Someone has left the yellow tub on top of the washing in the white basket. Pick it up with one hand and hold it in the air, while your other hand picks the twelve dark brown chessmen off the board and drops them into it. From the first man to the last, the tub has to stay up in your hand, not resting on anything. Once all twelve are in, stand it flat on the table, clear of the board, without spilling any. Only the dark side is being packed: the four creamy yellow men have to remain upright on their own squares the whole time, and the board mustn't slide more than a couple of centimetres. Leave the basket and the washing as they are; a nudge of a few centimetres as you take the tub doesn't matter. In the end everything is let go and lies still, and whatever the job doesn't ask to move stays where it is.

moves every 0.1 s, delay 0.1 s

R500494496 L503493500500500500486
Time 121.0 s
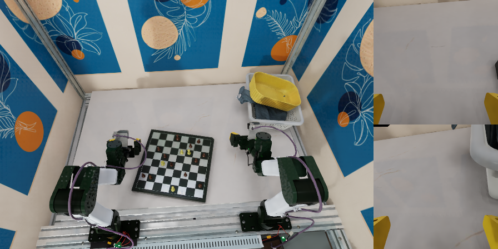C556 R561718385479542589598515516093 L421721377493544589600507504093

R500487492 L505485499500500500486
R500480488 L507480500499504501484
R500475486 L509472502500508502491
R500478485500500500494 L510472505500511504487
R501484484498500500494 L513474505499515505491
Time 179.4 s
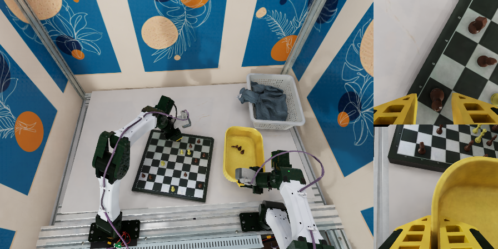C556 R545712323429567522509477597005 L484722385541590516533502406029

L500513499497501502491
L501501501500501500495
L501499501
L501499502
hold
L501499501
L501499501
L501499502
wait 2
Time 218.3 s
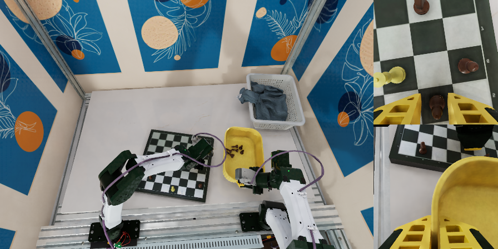C556 R545712323429567522509478597005 L504728355513588546595502468022

L504498500500500499479
L504498500500500499488
L503498501500500499488
L502498501500500499488
L503478501503500495490
L503459501506500491490
L505443502508505489490
L507428503511510488490
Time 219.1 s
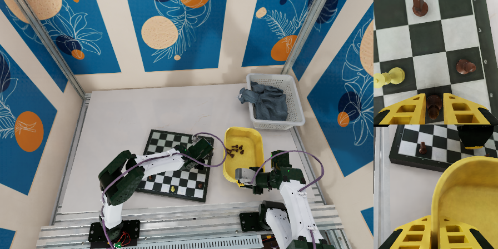C556 R545712323429567522509478597005 L505724356516587547595500468013

L511424503512515489490
L515428503512519491490
L525434504511521492490
L530439505511522494490
L535451506511522494490
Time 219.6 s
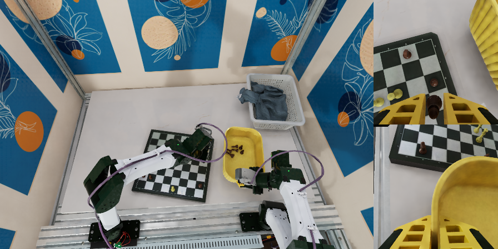C556 R545712323429567522509478597005 L513703358535578552587494451013

L538465505510521495490
L536483504508518498490
L541494505508518498490
L545495507509518496490
L544491506510518494490
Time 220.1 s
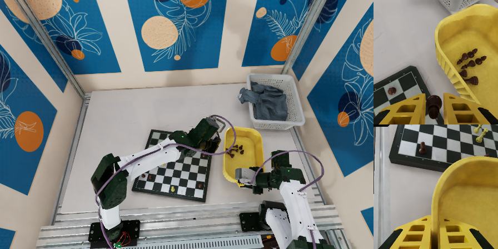C556 R545712323429567522509478597005 L525694362549571550575496434013

L548490506510518493490
L551490505511519492490
L546491504510517492490
L541496502509514493490
L536498501507511494490
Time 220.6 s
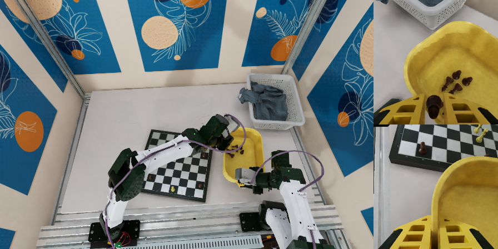C556 R545712323429567522509478597005 L540696366560566546562498422013

L535497502506508494490
L527494501505506495490
L522495500504505496490
L519495500504504496490
L518496500504503496490
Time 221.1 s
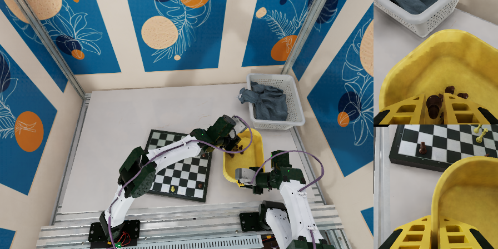C556 R545712323429567522509478597005 L549699368564563544557499418013

L517499499503503497490
L516499499503503497490
L516497500503503497490
L515497501503502497490
L515497500503502497490
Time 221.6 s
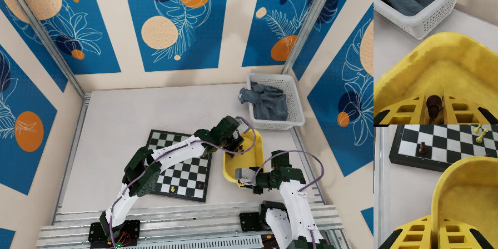C556 R545712323429567522509478597005 L552701368564563544556499417013

L512497499503502497490
L509496498503502497490
L508494499503502497490
L507494500503502497490
L507494499503502497490
L507494499503502497490
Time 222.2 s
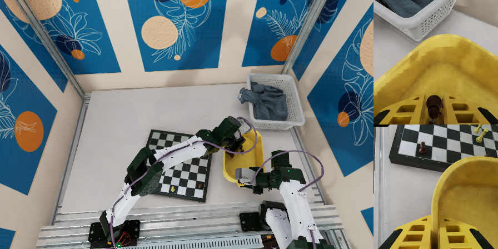C556 R545712323429567522509478597005 L554702369565563543556499417013

L506495499503502498490
L505497499
L503499499
hold
hold
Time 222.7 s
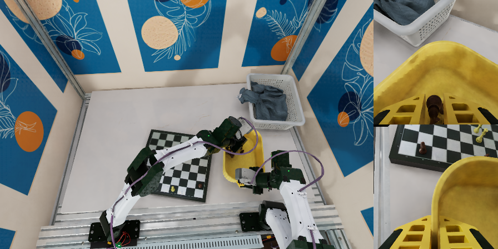C556 R545712323429567522509478597005 L556701368567560544555501416013

hold
hold
L493495494500502501518
L486492488500504502518
L475489478500509505515
L464483470500513508500
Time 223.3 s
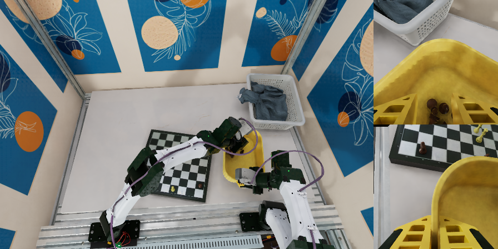C556 R545712323429567522509478597005 L555703367566562542552502415029

L467471473501513506500
L464467472501514506500
L460474468500516508500
L461488470499514510500
L458495469498515512500
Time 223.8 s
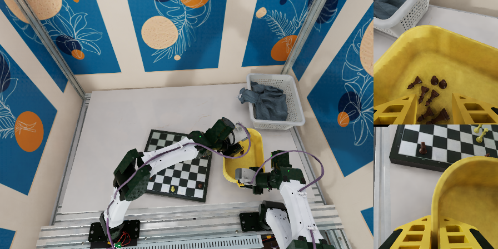C556 R545712323429567522509478597005 L548697357569565531536506407030

L454497468498515513500
L457498473498512511500
L454496471498513511500
L452495469499515511500
L457497474498512510500
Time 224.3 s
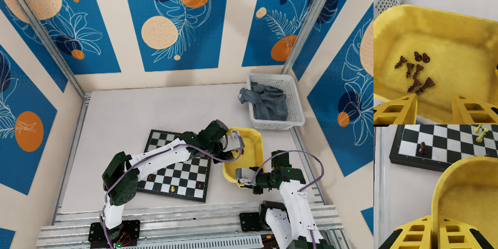C556 R545712323429567522509478597005 L539696347566573520518510402030

L455500471498513511500
L453504469498515512500
L457506473497512511500
L455510472497513512500
L454514471498514512500
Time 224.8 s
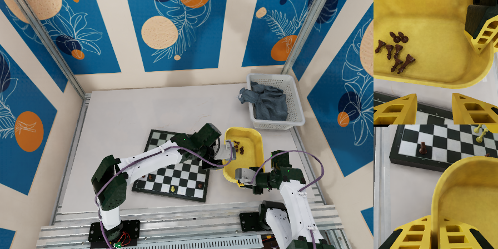C556 R545712323429567522509478597005 L529698338560579509499512401030

L458513474497511511500
L459517474497513511500
L462519475497513510500
L464517477497511510500
L466517479497508508500
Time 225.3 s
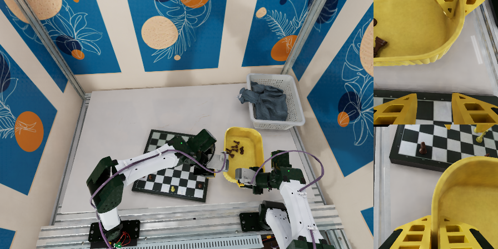C556 R545712323429567522509478597005 L521705332553585501483511402030

L471514482497504505500
L472514483497503504500
L478510486498501501500
L483504489
L485501490
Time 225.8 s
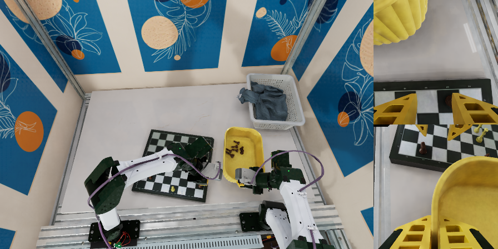C556 R545712323429567522509478597005 L515715327547588496477508403030

L487499491
L487500491
L486501491
L485501491
L486498491
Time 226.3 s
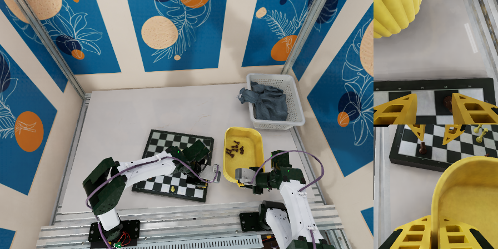C556 R545712323429567522509478597005 L514717327548588497477509403030

L486495491
L487493492
L487493492
L487494492
L486495492
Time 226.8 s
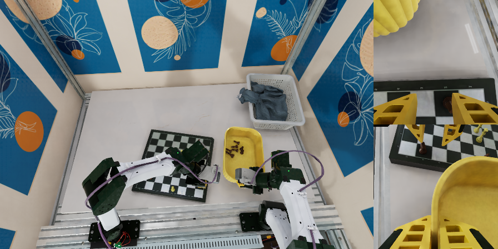C556 R545712323429567522509478597005 L514718327549587497477510403030

L488495492
L492497494497500501500
L493501496497500503500
L494504497497500503500
L495504499498499503500
